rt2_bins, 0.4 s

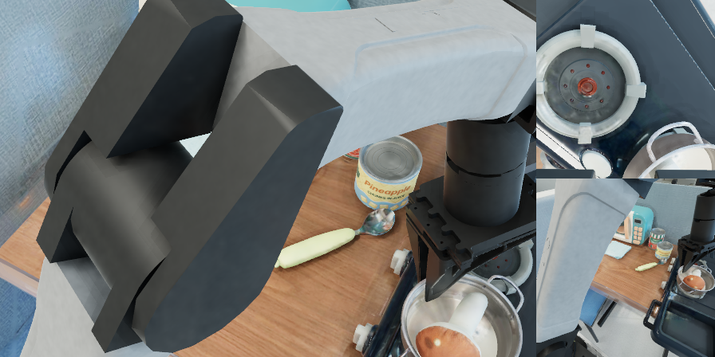R 341 -180 81, -5 -21 -98, -64 -74 19, 6. Camera 44 -185 588, 52 29 -80, 49 -87 0

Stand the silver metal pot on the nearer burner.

0 128 128 127 128 128 128 255
